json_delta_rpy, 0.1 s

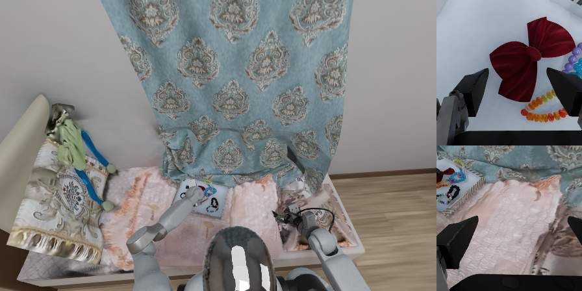R 413 -315 275, 77 25 -58, 30 -95 -2, 98. L 650 147 45, 49 4 -87, 17 -98 5, 68. Camera -69 42 1345, 66 -4 -75, -7 -100 0

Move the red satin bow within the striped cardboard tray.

{"left": {"position": {"x": 0.7, "y": -0.5, "z": -2.5}}}
